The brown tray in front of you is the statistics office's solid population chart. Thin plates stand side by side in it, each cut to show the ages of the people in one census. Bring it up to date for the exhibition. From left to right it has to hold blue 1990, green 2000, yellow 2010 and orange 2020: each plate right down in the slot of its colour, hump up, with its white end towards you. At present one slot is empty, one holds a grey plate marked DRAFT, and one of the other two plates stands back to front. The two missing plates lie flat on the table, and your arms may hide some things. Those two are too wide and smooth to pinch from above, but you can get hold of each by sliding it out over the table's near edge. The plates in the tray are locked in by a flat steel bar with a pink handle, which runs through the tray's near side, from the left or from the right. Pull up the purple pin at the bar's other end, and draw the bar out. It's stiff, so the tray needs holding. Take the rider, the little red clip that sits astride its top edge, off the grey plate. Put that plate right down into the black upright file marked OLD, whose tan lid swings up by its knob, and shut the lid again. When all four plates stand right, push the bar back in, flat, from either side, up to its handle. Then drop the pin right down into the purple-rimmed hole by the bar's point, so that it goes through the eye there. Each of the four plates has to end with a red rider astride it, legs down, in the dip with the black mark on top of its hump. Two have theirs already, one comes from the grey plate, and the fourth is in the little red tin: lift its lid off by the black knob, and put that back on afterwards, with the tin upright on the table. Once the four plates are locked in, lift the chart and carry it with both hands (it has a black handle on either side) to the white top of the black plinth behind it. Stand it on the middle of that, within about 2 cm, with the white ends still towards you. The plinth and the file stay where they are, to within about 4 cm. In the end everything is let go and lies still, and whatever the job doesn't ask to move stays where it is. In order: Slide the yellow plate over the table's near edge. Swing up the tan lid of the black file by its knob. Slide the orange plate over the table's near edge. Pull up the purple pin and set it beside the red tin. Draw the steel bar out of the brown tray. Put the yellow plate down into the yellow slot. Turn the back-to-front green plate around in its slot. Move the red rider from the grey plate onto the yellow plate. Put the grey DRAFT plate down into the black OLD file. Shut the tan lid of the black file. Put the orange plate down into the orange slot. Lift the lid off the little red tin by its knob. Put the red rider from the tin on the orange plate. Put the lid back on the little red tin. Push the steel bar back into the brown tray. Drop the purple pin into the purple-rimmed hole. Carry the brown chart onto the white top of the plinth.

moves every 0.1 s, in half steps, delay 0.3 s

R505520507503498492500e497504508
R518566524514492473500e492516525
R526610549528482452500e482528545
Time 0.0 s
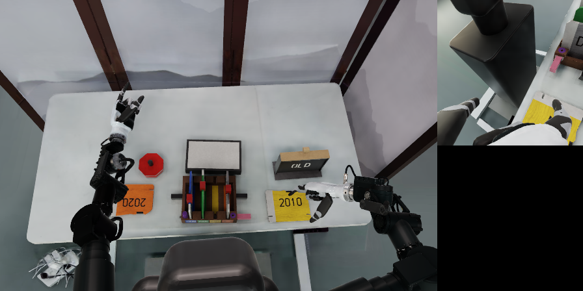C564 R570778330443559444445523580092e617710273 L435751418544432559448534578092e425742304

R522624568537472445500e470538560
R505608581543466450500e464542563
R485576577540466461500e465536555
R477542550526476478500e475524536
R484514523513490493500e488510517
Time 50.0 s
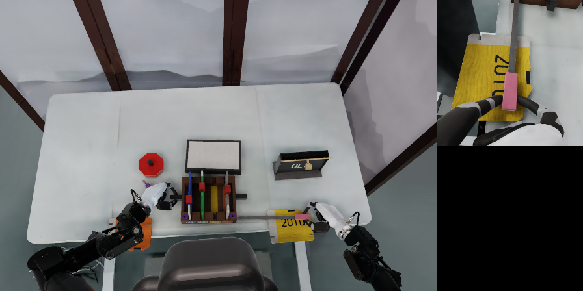C564 R581813332428569498491494599016e616738251 L468812348578563502498500600016e398751277

R512494503
R512496503
R510496505
R506496505
R504496504
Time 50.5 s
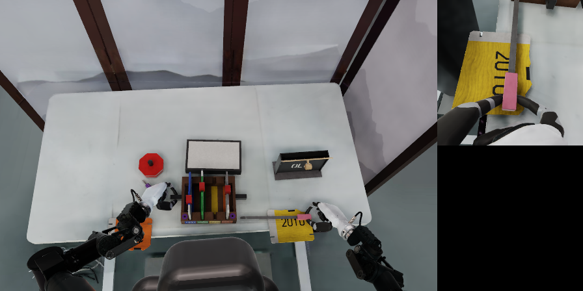C564 R583813332428569498491494599016e616737251 L468812348578563502498500600016e398751277

R504496504
R504496504
R502496504
R502496502
hold
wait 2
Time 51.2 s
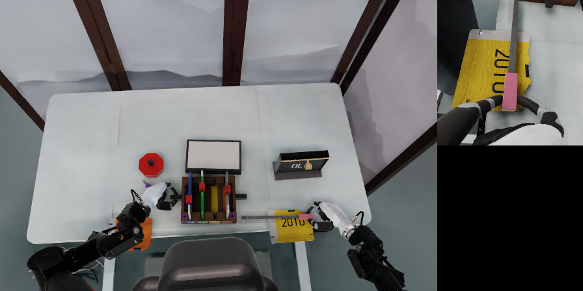C564 R584813332428569498491493599015e616737251 L468812348578563502498500600016e398751277

hold
R508494505500500498490 L500500500500500500523
R515488507498500496490 L500500500500500500523
R519484510499500494490 L500500500500500500514
R519486510499500494490
R513490507
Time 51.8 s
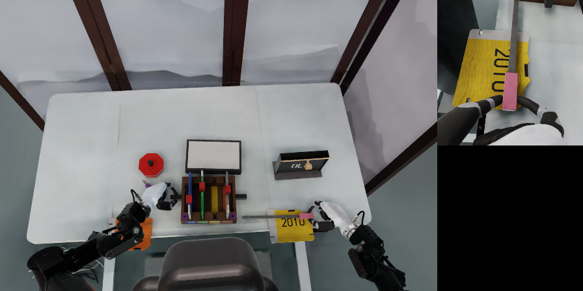C564 R585812333428570498491494599015e616736251 L469812348578563502498500600021e398751277

R508496503 L496494502
L494488501
L492484501
L492486501e489480509
L492488501e491480511
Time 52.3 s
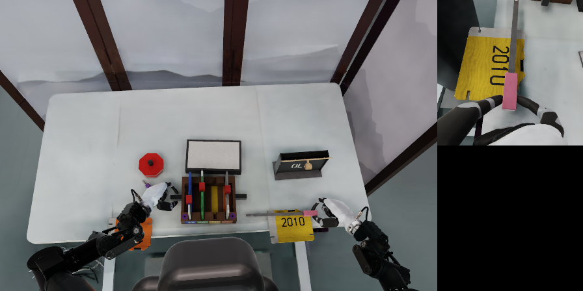C564 R588809334430572497490495599015e617734252 L469811348578563502498500600028e397751277

L493486505
L494488503
L494490499
L494492499
L496492502
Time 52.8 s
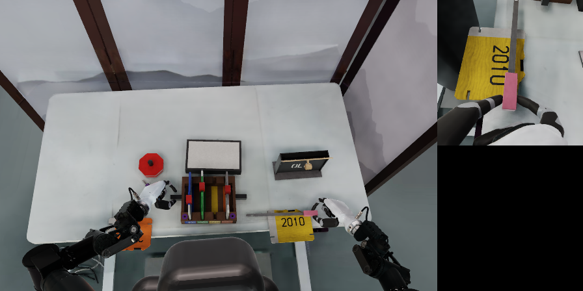C564 R588809334430572497490495599016e617734252 L468808348578563502498500600028e395748279

L494492501
L494490501
L494492501e493482509
L496492502e493480511
L495488506
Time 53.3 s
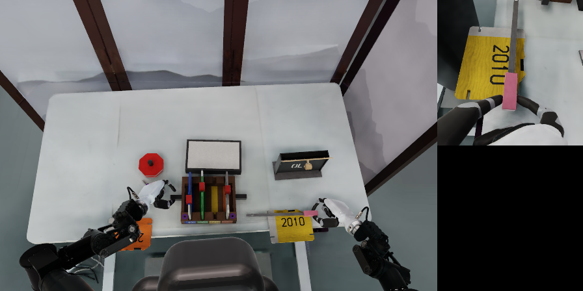C564 R588809334431572497491495599016e617734252 L467806348578563502498500600028e394746279

L496490502
L494492499
L494494499
L496496502
Le497490506
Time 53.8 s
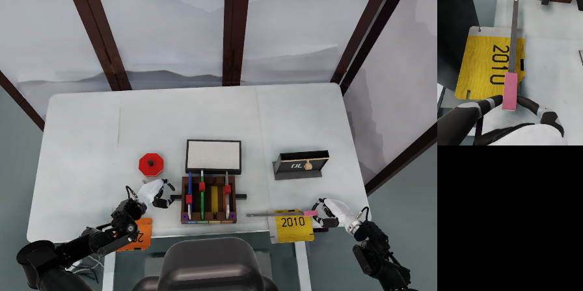C564 R588809334431572497491495599016e617734252 L466804348578563502498500600028e393744280

Le497490506
L498496504
hold
hold
hold
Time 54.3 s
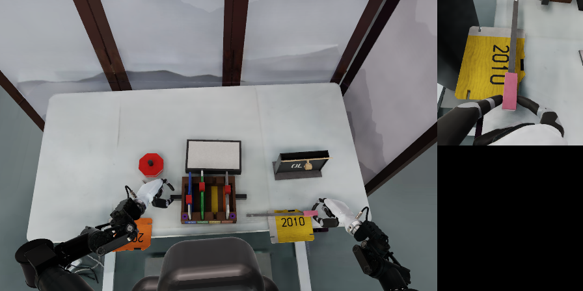C564 R588809334431572497491495599015e617734252 L466803348578563502498500600028e393742281

R503500508502498498490e497506506
R511500531e492518517
R515496558504498498490e485532533
R515494578504498498490e478542548
R512494585e470544560
R502494585500502504490e466540567
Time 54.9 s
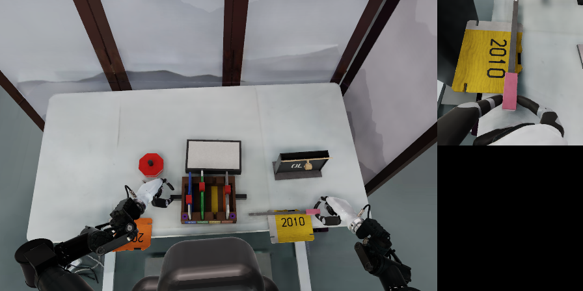C564 R591810337432574497490495599015e616736254 L466803348578563502498500600028e393742281

R491494574497502506490e464532565
R485496557497500508490e469524555
R483496537497500508490e476514538
R484494519e488506517
R489496507
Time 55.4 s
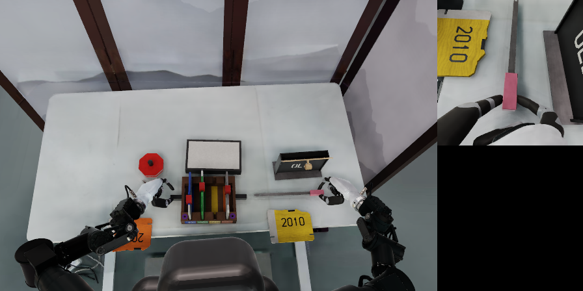C564 R595810354433574496491497600015e609745267 L466803348578563502498500600028e393742281

R494500501
R494498501
R494498503
R494500501
R496500502
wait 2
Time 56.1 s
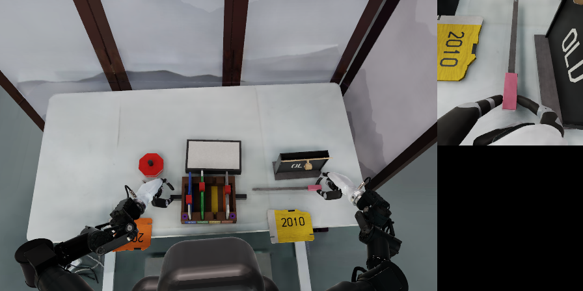C564 R594809358431572496491498600015e607746271 L466803348578563502498500600028e393742281

R498506500
R500512500
R500514500
R500514502
R498516502
R498516502
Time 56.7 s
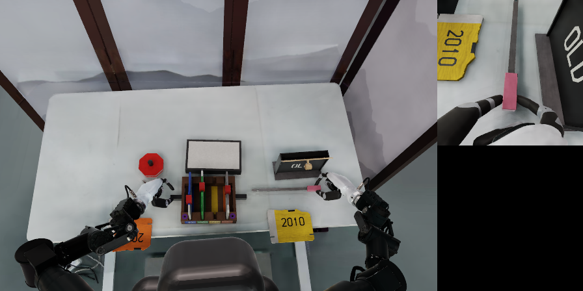C564 R593811357431572495491498600015e606747272 L466803348578563502498500600028e393742281

R498514502
R500514502
R498508502
hold
R500500500500500500525
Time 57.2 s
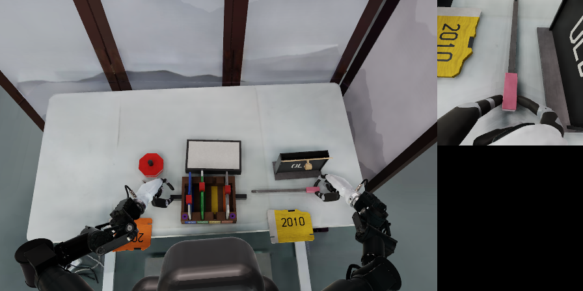C564 R594815358431572495491498600015e604748274 L466803348578563502498500600028e393742281

R500500500500500500525
R500500500500500500516
R500500500500500500505
hold
hold
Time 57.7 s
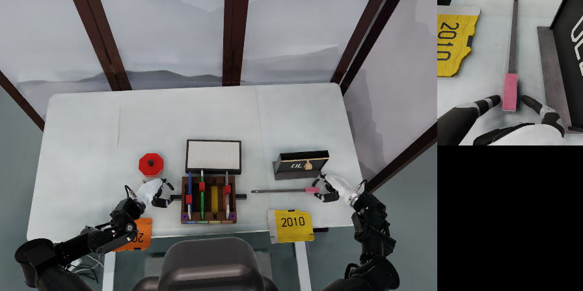C564 R593816358430572495491498600029e604748274 L466803348578563502498500600028e393742281

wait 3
R499460492502504502500
R496418482502508504500
R497424440499516510500
R492446411497524516500
R486466392492526517500
R482466392492526519500
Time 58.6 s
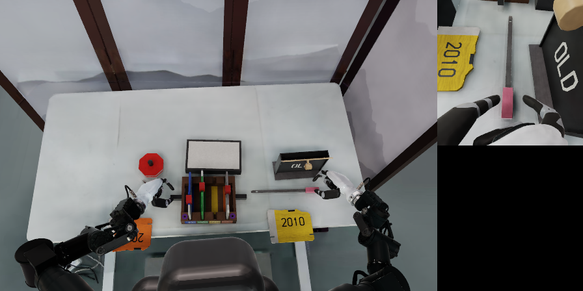C564 R591803357427568502497494600030e608746265 L466803348578563502498500600028e393742281

R480466394492526519500
R480468394492526519500
R478468394492528521500
R476468393492528521500
R482490428493516513500
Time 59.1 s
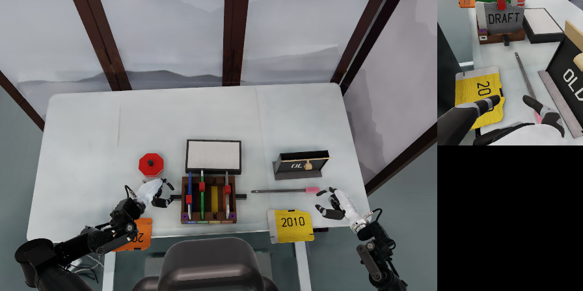C564 R586788337418553522522495597030e614737237 L466803348578563502498500600028e393742281

R493512465491504505500
R501506494e504490500
hold
hold
R502502498500502502500e498500498
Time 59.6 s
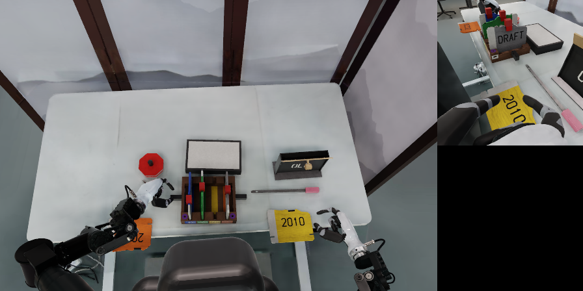C564 R582782322416544532537501593030e611728220 L466803348578563502498500600028e393742281

R500502498499508508500e497504494
R498502496498516518500e491508489
R495504493495522528500e487514485
R497508494495528538500e482520480
R499510492494534544500e478524478
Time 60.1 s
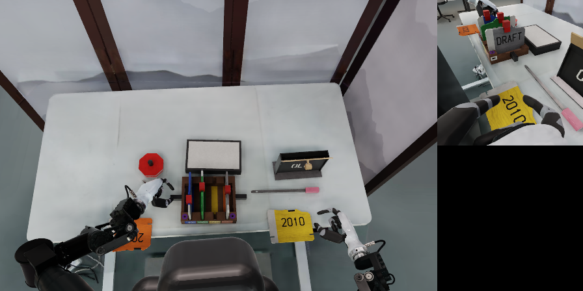C564 R583782322416540535540503592030e611728220 L466803348578563502498500600028e393742281

R501514488491538549500e472526473
R501520484489542553500e468528471
R502528482487546557500e465528471
R500536476484548561500e461528470
R497542472482550563500e459528470
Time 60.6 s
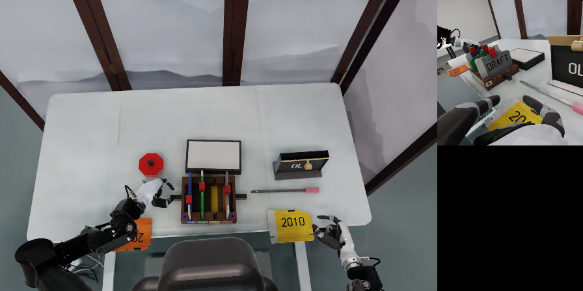C564 R582784320419512558559527576030e606733215 L466803348578563502498500600028e393742281

R493546467480550562500e455526470
R485548465480548562500e452526472
R477552462478546562500e452524474
R469552461478542560500e454522476
R461548462479538556500e454518480
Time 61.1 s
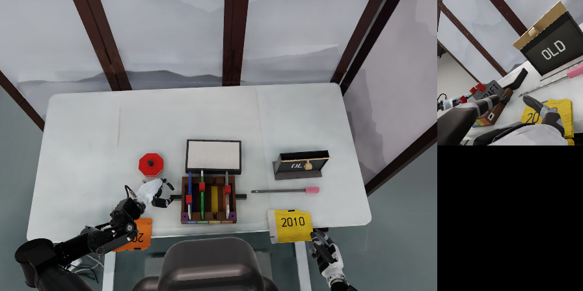C564 R582794313453487587558571541030e596739208 L466803348578563502498500600028e393742281

R455544464479534552500e457516482
R453536468482530549500e461514484
R456528474486524543500e465510487
R462520480489520535500e471508489
R469516483490514525500e479506492
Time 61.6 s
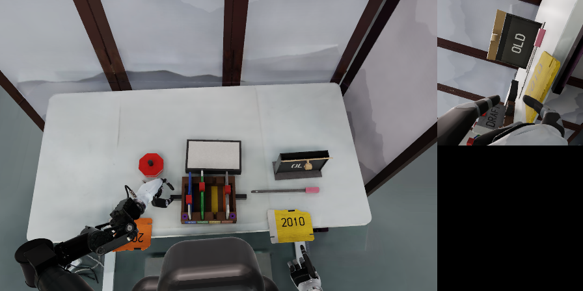C564 R573806304493492599522597510030e586744203 L466803348578563502498500600028e393742281

R481508490495508514500e486504495
R492504497497502506500e494502497
R498500500
hold
hold
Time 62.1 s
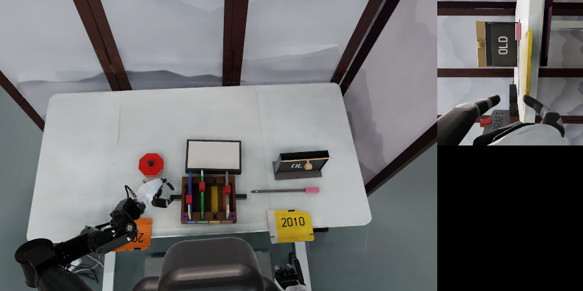C564 R566810300507499600501600500030e580746201 L466803348578563502498500600028e393742281

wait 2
R499508510
R500516518
R500518524
R500516524
R500514524
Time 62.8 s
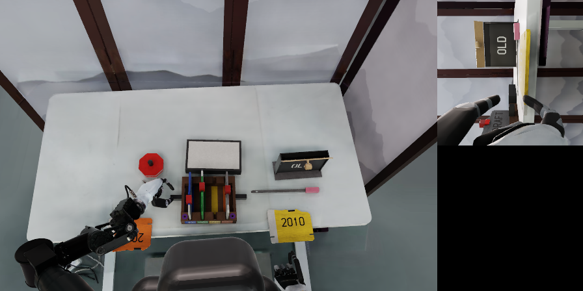C564 R566811301507500600500600500030e580747201 L466803348578563502498500600028e393742281

R500514520
R498512518e514514521
R499510514e516510518
R507506517
R505506516
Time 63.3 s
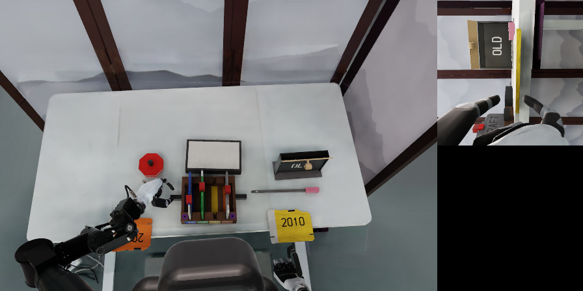C564 R566815306507500600499600500031e580752206 L466803348578563502498500600028e393742281

R503506514
R503504514
R503504512
R503504512
R503504510e515502513
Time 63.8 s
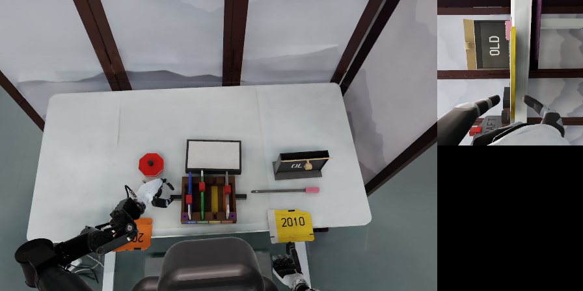C564 R566817309507500600500600500031e582754209 L466803348578563502498500600029e393742281

R501502510e517502514
R505502509
R505502509
R503500508
R503500508
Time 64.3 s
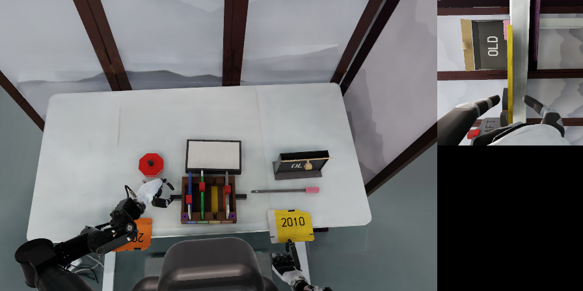C564 R566818311507500600499600500031e584756212 L466803348578563502498500600029e393742281

R503500508
R505500511
R505500511e515500513
R503500510e517500514
R505500511
